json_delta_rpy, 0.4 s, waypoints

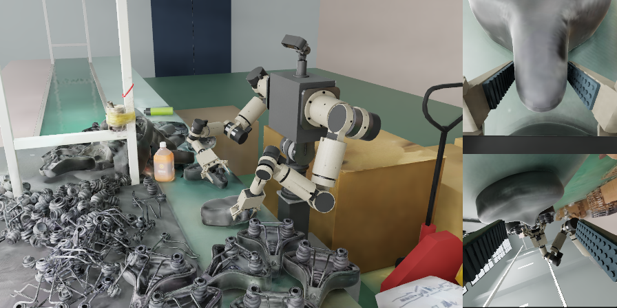R 381 -6 121, -17 93 -32, -94 -6 33, 76. L 393 289 75, 2 -57 -82, -100 -3 -1, 58. Camera 948 1674 884, -32 -88 -34, -94 34 0

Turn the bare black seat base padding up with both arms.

{"right": {"position": {"x": 0.0, "y": 0.1, "z": 0.0}}, "left": {"position": {"x": 0.4, "y": 1.6, "z": -3.6}, "rotation": {"roll": 0.6, "pitch": 0.0, "yaw": 0.0}, "grip": 0.63}}
